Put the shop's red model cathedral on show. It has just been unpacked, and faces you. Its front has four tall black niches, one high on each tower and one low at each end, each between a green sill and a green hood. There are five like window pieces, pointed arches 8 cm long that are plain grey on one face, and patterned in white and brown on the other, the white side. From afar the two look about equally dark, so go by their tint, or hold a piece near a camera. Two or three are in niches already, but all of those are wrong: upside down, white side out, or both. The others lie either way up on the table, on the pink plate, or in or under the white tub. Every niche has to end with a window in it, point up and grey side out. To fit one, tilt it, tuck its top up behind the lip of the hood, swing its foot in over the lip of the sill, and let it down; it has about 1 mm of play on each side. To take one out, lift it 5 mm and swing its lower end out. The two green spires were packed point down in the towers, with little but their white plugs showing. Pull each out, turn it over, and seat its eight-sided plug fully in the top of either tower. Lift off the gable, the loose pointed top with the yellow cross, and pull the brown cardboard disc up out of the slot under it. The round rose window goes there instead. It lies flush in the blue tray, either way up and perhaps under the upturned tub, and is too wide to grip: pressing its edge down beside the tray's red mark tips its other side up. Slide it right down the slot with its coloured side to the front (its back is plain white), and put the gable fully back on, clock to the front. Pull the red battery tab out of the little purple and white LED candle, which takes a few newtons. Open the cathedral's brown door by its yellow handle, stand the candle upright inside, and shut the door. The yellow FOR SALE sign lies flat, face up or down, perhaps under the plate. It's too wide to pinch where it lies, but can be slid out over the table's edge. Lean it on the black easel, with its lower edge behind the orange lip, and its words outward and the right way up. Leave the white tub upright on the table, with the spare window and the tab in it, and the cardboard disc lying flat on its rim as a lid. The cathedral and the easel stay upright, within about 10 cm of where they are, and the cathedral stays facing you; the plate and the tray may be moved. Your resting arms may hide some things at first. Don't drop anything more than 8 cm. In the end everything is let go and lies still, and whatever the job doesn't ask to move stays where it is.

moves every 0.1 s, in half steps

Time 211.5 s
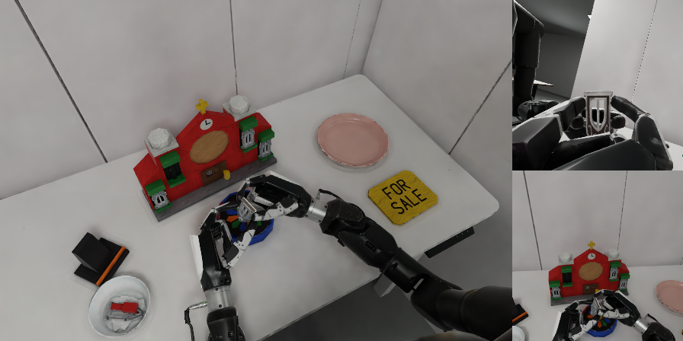C554 R500651340440464428432476569030e593678306 L496658341572475565431476568036e490686229

L500500500500500500486
L500500500500500500493
L500498500500500500493
L498498500500500500493
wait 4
R500500502500502500528 L500500500500500500486
R500500502500502500528
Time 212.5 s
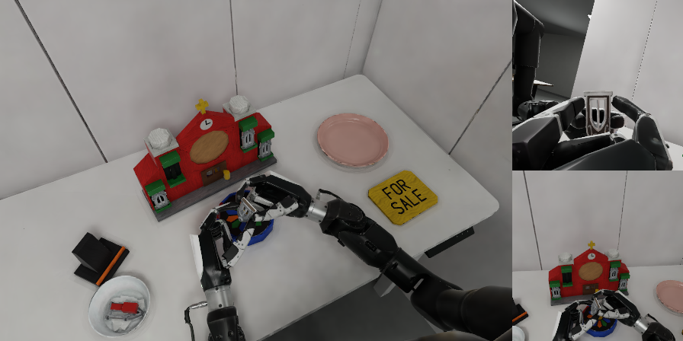C554 R500651340440464428432476569038e593678306 L496658341572475565431476568030e490686229

R510506514500500500516
R521512525500500500505
R524514530
R522510529
R519506525
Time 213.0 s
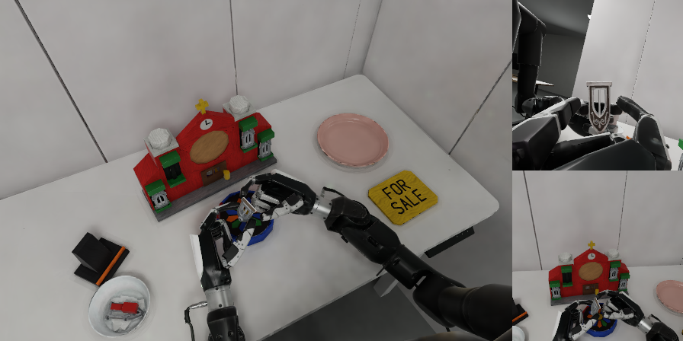C554 R503654344440464429431477569045e594678307 L496658341572475565431476568030e490686230

R515504520
R514502518
R512502516
R512502516e494500499
R512502516e494500499
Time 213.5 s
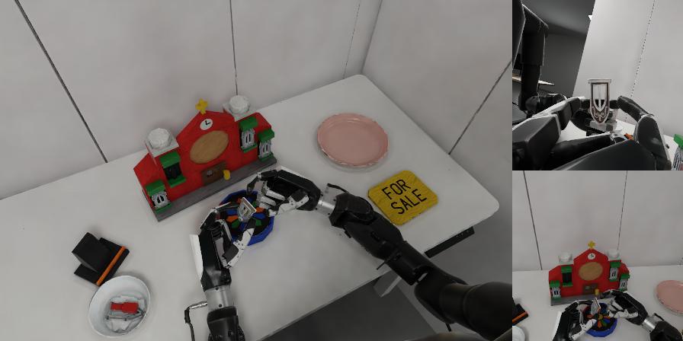C554 R506655347440464428431477569045e595677309 L496658341572475565431476568030e490686230

R508500513
R501500504
hold
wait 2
L492504503502500516490
L485504506501500535490
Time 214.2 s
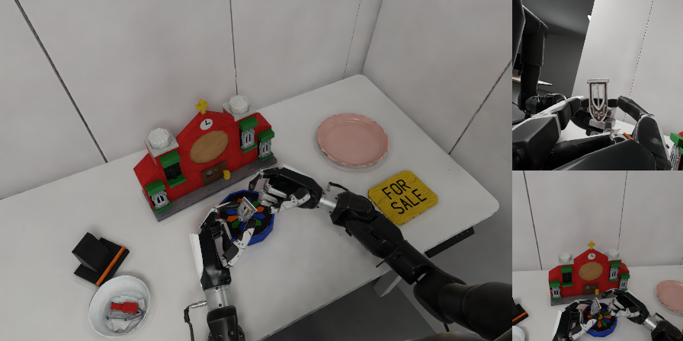C554 R507655349440464429432477569045e594677309 L496658341573479565432472568030e488686230

L479504509502502543490
L477504509502502545490
L478504511502502545490
L480502511502504543490
L480502511502504543490
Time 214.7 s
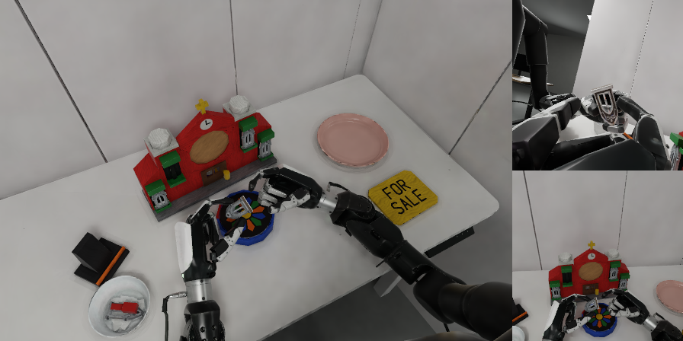C554 R507655349440464429432477569045e594677309 L492659343577502564445451568030e477683232

L478502511502504545490
L478502511502504545490
L478502511502504545490
L478502511502502543490
L478502511502502543490
